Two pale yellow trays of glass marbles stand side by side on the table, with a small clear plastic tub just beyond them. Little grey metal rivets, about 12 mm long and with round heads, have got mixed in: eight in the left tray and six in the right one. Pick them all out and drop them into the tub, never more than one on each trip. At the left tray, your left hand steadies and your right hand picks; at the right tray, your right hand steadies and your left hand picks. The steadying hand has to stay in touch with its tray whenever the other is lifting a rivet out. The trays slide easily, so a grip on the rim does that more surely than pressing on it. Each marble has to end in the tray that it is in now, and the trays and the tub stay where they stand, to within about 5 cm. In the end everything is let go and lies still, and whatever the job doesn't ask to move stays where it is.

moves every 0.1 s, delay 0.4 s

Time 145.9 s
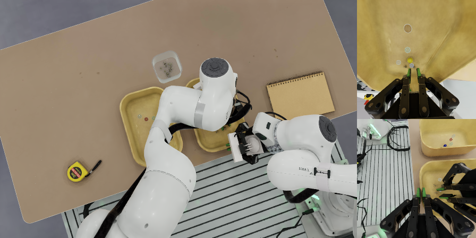C582 R546799271442581493473489596005e661679232 L544809288518593469586500551016e480699211

hold
hold
L501499500500500500484
L500499500500500500484
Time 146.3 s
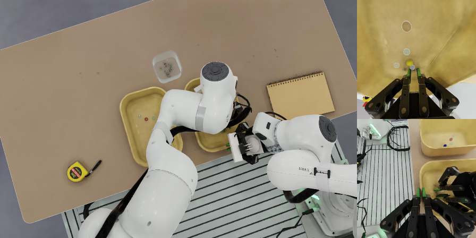C582 R546799271442581493473489596005e661679232 L544812287518593469586500551016e480700211

L500499500500500500486
L500499500500500500494
L497490503500500500494
L495481507500500500494
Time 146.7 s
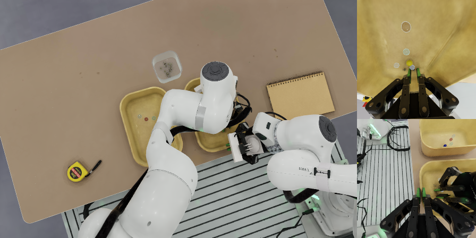C582 R546799271442581493473489596005e661679232 L545812287518593469586500551007e480700211

L485469518
L477465525
L467467535501501502494
L462472540503501503494
